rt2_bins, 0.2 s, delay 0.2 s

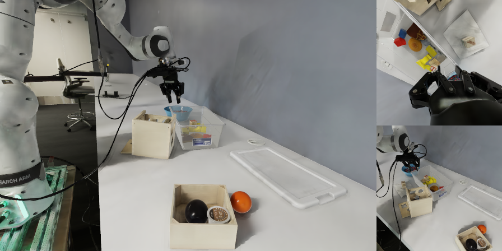R 583 292 151, 18 -1 -98, -53 84 -11, 50. Camera 225 -662 366, 40 86 -32, 91 -41 3

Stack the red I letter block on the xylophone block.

0 140 124 126 126 131 157 110
